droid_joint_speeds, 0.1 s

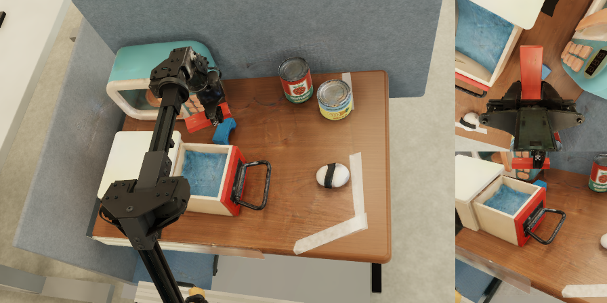R joints 8 26 -18 -1 80 69, 395 56 110, 0 3 -100, 88 47 2, 28. Camera 10 -250 744, 41 35 -85, 19 -94 -29

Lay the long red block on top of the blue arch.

[-0.04, 0.16, -0.09, 0.01, -0.02, 0.64, 0.56]
